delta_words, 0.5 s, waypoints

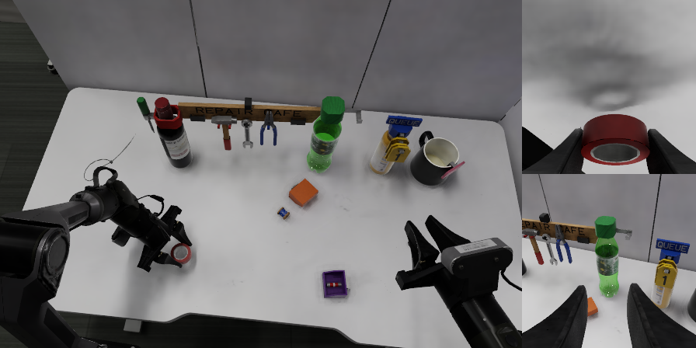R 241 590 213, -26 28 93, 97 5 25, 26. L -177 886 264, 46 86 -20, 39 0 92, 43. Camera 938, 0 89 46, 100 0 0

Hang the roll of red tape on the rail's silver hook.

R right 0 tipaway 0 open 1 L up 8 away 2 tipaway 0 close 12
